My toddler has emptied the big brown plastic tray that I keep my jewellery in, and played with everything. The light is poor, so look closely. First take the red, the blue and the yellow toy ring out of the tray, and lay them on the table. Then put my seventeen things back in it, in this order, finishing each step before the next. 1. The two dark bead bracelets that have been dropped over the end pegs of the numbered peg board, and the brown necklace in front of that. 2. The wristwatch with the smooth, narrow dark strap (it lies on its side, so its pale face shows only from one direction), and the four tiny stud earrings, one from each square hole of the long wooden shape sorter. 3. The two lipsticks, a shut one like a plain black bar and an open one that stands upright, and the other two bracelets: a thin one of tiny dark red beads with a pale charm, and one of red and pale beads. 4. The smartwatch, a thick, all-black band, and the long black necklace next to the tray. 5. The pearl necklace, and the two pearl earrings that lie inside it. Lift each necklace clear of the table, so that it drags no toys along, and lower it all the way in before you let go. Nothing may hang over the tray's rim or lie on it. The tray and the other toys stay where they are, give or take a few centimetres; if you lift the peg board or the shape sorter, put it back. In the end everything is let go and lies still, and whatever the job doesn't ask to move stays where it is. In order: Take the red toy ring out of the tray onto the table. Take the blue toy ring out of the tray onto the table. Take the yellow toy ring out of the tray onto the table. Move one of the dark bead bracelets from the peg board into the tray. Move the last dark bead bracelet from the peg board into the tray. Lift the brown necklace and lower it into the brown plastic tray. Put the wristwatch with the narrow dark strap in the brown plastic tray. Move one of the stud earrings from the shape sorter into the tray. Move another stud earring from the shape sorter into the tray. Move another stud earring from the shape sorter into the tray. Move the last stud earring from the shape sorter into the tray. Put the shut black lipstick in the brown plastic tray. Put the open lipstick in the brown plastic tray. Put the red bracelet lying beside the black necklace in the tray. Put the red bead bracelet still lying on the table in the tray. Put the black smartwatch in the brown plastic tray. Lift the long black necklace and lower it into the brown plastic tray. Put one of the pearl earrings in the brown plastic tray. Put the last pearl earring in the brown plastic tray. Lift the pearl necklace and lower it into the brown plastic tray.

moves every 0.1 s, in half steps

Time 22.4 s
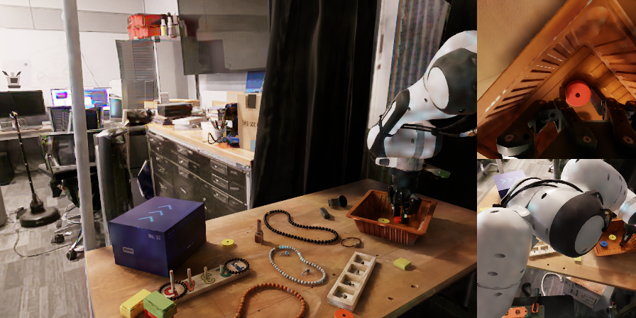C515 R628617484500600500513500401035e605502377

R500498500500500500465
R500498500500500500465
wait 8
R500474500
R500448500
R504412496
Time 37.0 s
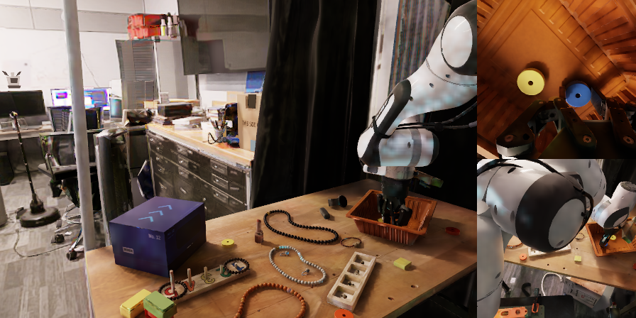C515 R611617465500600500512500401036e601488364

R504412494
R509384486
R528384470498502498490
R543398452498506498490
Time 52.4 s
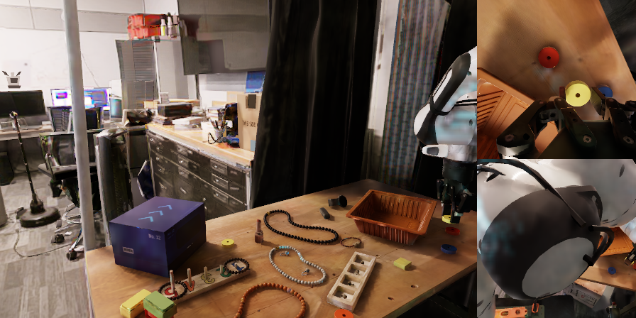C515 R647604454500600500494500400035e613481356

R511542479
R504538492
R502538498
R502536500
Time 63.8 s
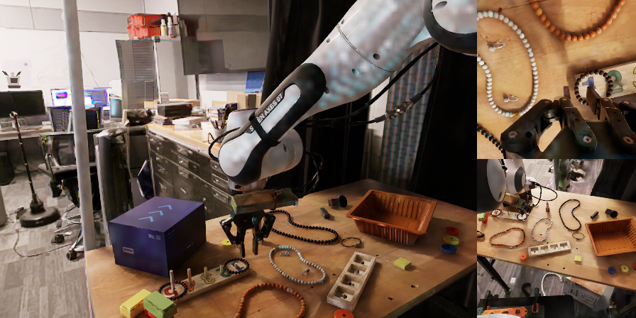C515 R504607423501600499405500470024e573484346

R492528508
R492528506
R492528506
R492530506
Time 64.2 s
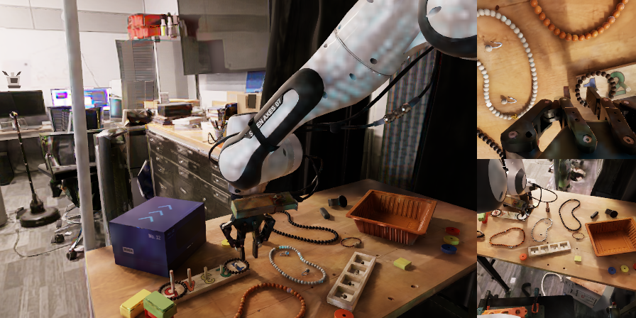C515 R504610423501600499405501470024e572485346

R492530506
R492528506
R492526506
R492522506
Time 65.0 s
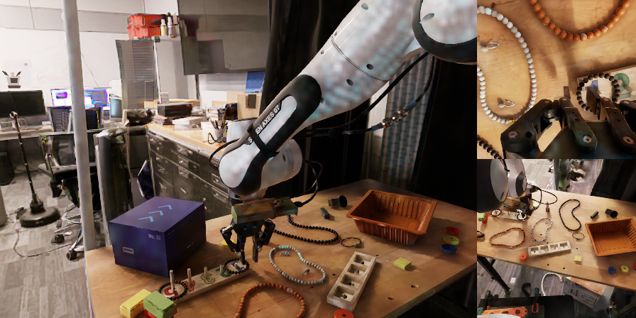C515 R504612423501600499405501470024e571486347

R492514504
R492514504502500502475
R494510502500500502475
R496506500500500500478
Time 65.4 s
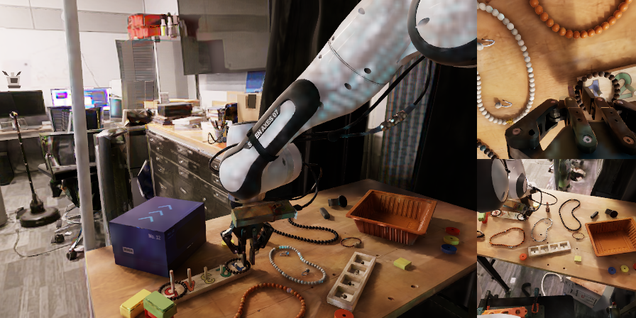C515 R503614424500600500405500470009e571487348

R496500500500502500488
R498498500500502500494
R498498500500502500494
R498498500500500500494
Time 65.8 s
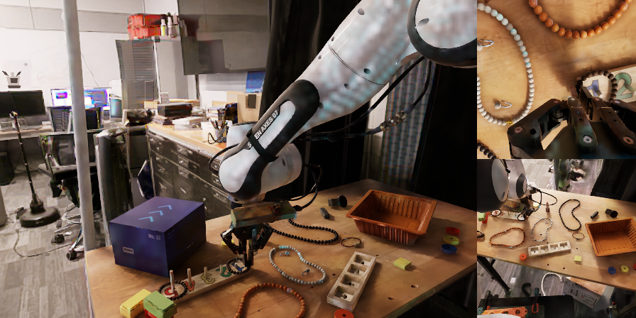C515 R503614424500600500405500470006e571487348

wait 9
R500474500
R500448500
R502404498
R506366494
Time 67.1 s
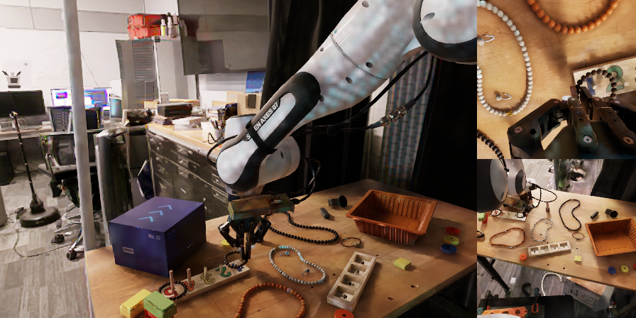C515 R501608425499600501405500470006e572485346

R518354495
R528358498
R552388509
R571418520
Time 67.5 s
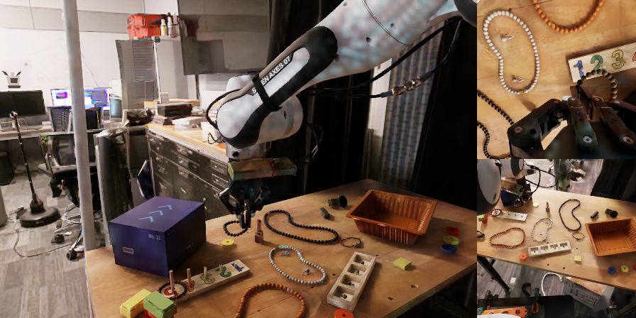C515 R503588426498600501404499471006e578479341

R590454531
R602478540
R608494540498496496494
R610500536496496496494
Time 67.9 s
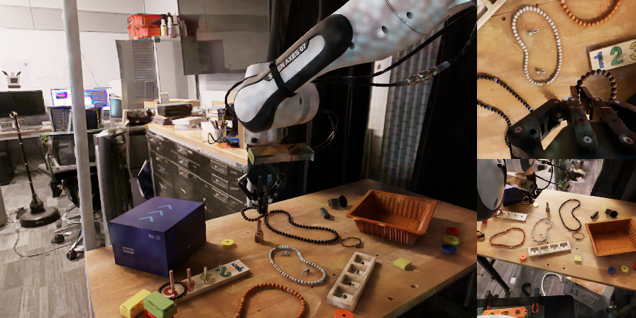C515 R515583433499600501404500472006e583477341

R608502532496496498494
R605498528498494498494
R603496526
R601496526
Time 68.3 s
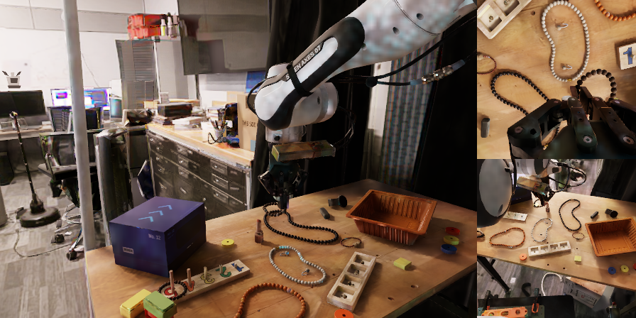C515 R529584440501600501404501472006e586477342

R601496528
R598496530
R598498530
R597498529
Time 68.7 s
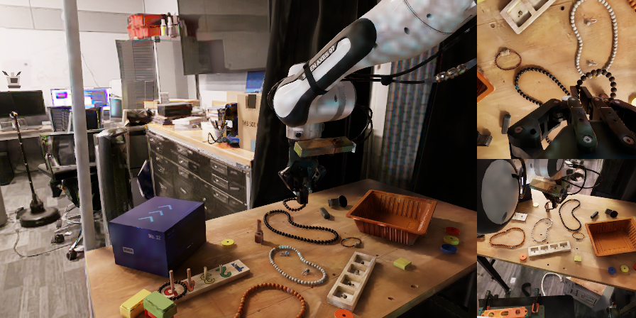C515 R543583447502600501404502472006e589476343

R595498529
R593498529
R593498529
R590500531
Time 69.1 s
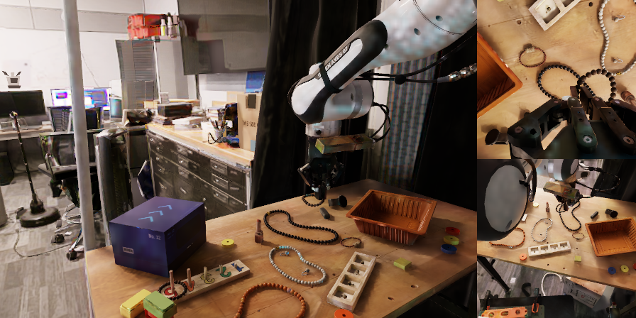C515 R556583453502600501404502472006e592476345

R590500535
R590500537
R588500541
R588502545
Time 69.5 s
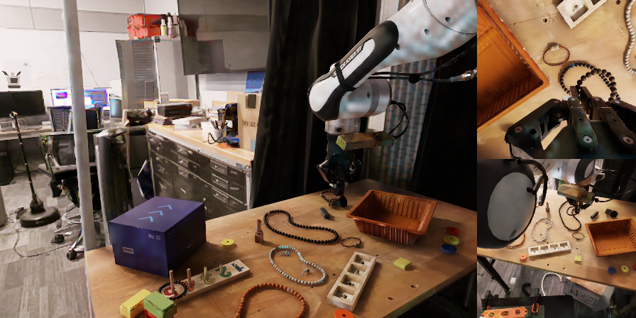C515 R570583458501600502404501472006e595476347

R588504547
R587504549
R587504549
R587504549496496502494
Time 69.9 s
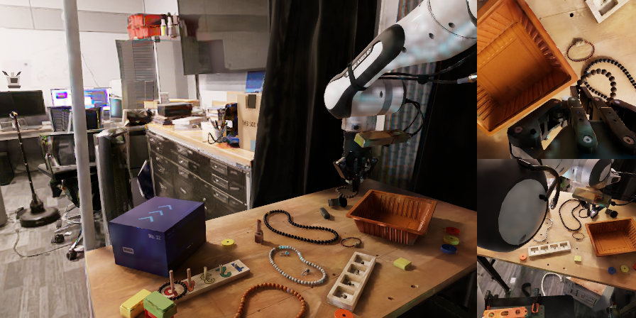C515 R583583465501600502404501472006e597478350

R587504549496496502494
R587504549496496502494
R587504551
R587504551
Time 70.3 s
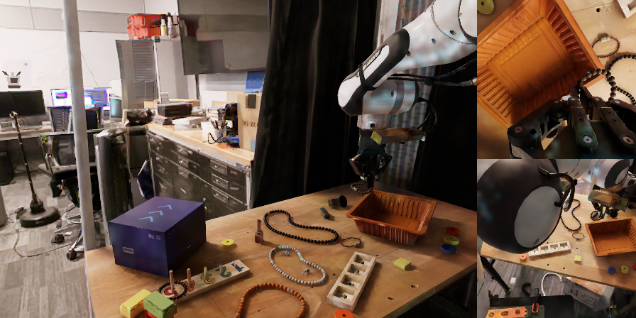C515 R596583471501600502404501472006e599481355

R587504551
R587504551
R587504551
R587504553
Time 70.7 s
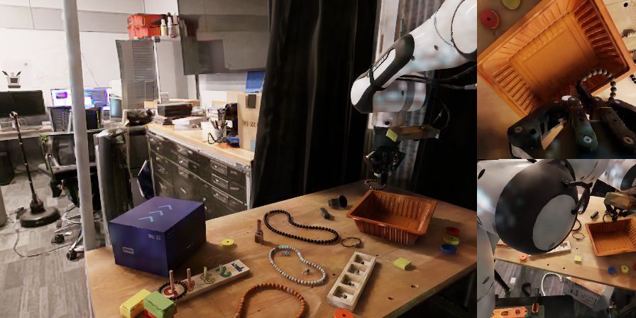C515 R609583478501600501404501472006e601485361

R589506553
R589510553
R583528551
R577544548
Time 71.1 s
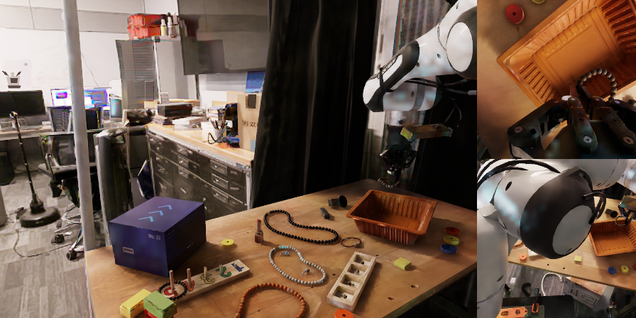C515 R622584485501600501404501472006e605490367

R558568537
R540586528
R523596521
R511596519
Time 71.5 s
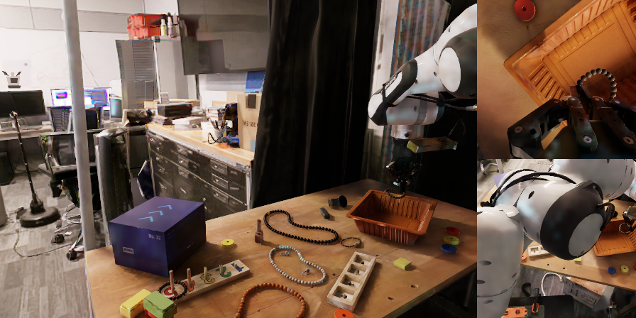C515 R628596487501600499404501472006e606497373

R505572514
R503560512
R505548510
R506544508
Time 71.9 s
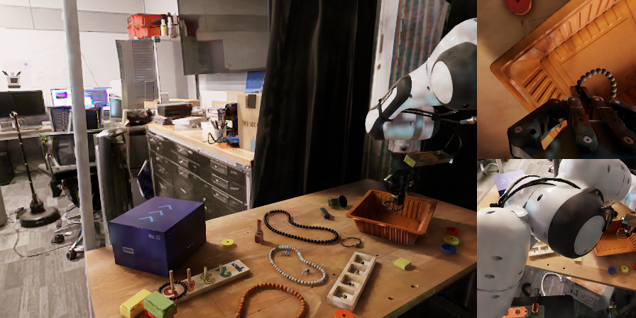C515 R628605488502600499404501472006e606501376

R506540506
R506530506
R506526504
R506524504
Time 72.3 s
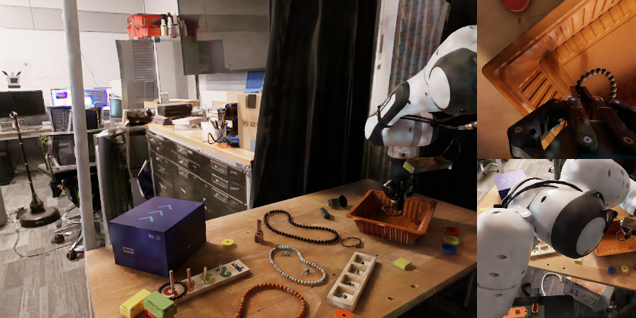C515 R628610488502600499404501472006e606503378

R506524504
R506524504
R506526504
R504526502
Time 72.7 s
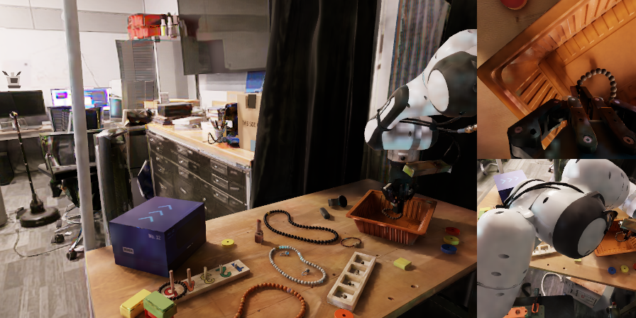C515 R628612488502600499404501472006e606504378

R504520502
R504514502
R506508502502496504518
R506506502502496504518
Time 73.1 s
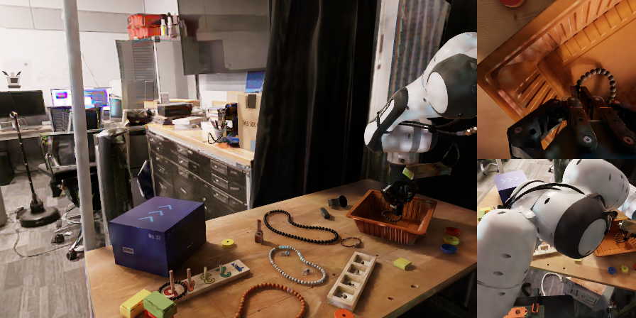C515 R628614489501600499404501471011e606504379

R506504502502498502517
R504504502502498502508
hold
hold
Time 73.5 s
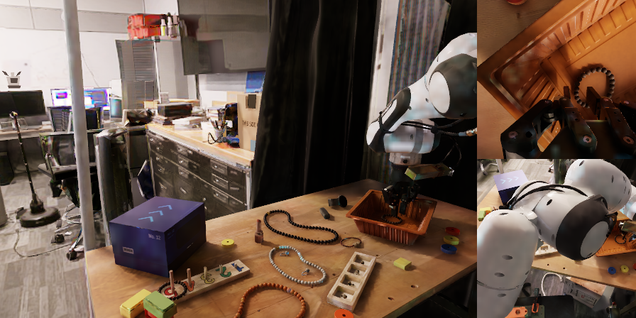C515 R629614489500600500405500470024e607504379

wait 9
R500474498
R500448498
R496410496
R493378490
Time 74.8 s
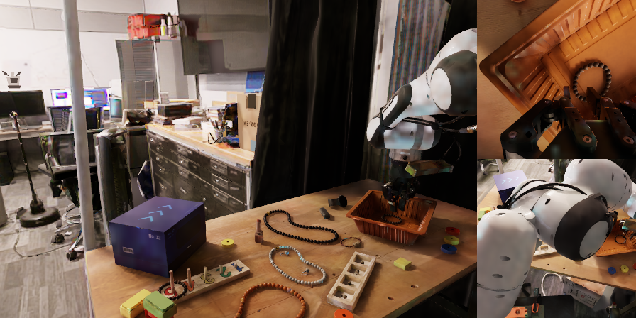C515 R628609490499600502405500470024e607502377

R477376475496504500500
R462388464494508500500
R443422449494512500500
R429454436494516500500
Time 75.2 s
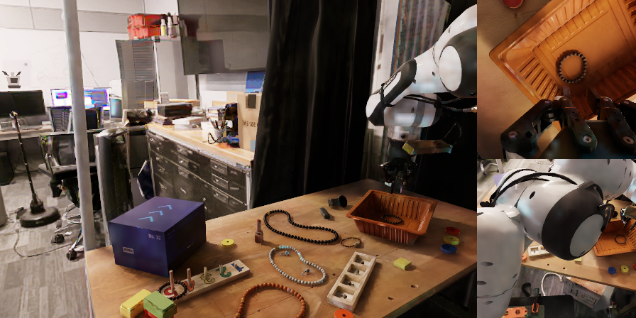C515 R622594488496600503404497472024e606495372

R424478426494518500500
R422490422496520500500
R424492424498520500500
R426490424498520500500
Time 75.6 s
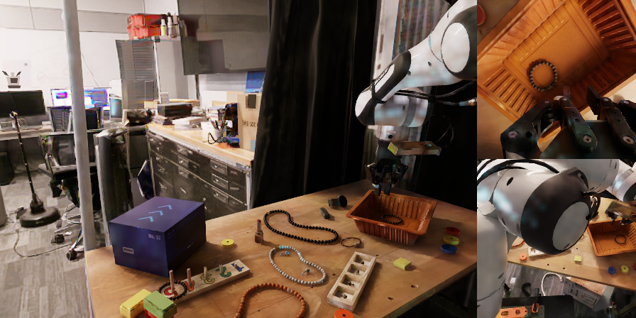C515 R609594480494600502402494480024e602489366

R426488426500520500500
R426486428500520502500
R426488428500520502500
R426488428502520502500
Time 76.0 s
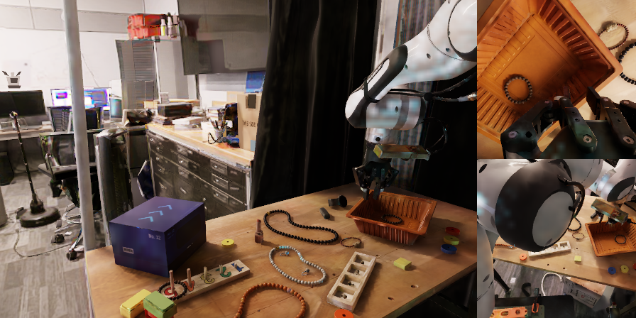C515 R596594472492600502401492488024e599484359

R424488430502520502500
R422488430502520504500
R420488431502518504500
R420488431502518504500
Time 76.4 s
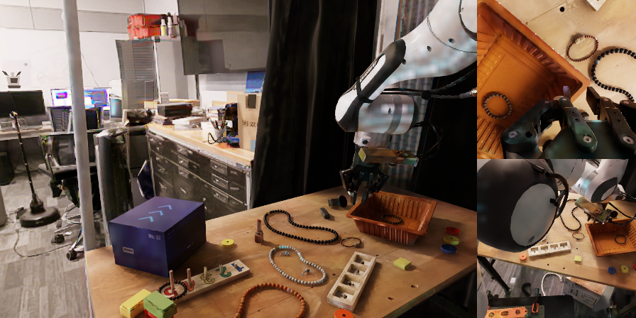C515 R584594464489599504401490496024e597479352

R420488433502520504500
R422488434502520506500
R421488436502520506500
R421486436502520506500
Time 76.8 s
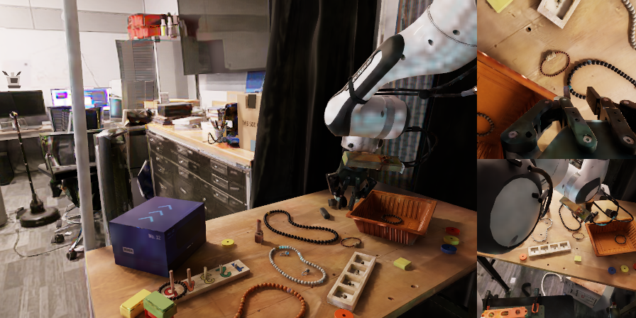C515 R571594456487599505401487504024e596476346

R421486437502520506500
R419486437502520506500
R419488437500520506500
R419488439500520506500
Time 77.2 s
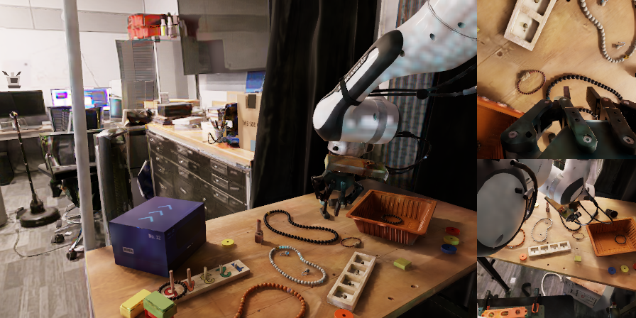C515 R558593448484599507402484512024e595474341

R421488439502520506500
R421488441502520506500
R421490439502520506500
R421488441502520506500
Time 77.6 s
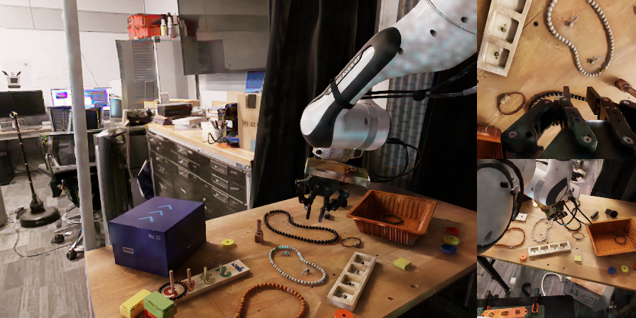C515 R546593440482598509404480520024e594472337

R421488441502520506500
R423488442502520504500
R423488444502520504500
R425490444502518504500
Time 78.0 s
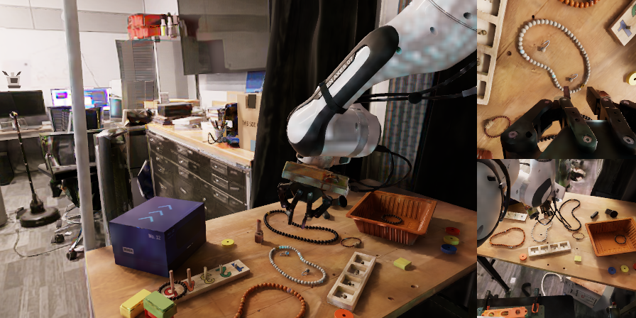C515 R533593432479597512407477528024e593472334

R425490446502518504500
R425490446502518504500
R425490446502520504500
R423490446502520504500
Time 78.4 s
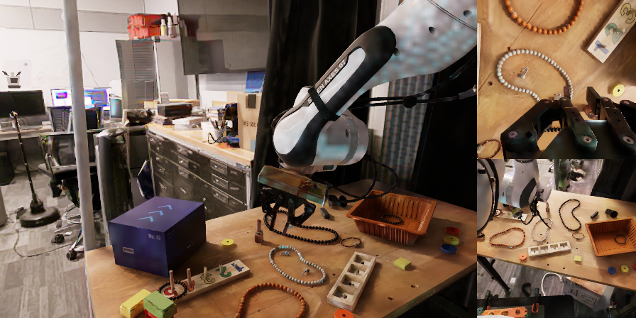C515 R520593424477596514410474536024e591471332

R423490448502520504500
R423490448502518504500
R423492450502518504500
R423494450502518504500
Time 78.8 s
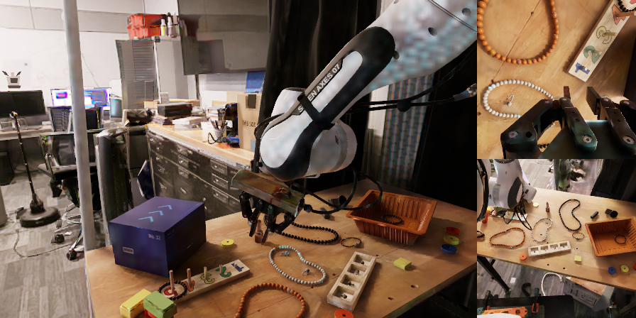C515 R508592416476596516414471543024e589471330

R423496452502520504500
R420498453502520504500
R418500453500520504500
R416502455500520504500
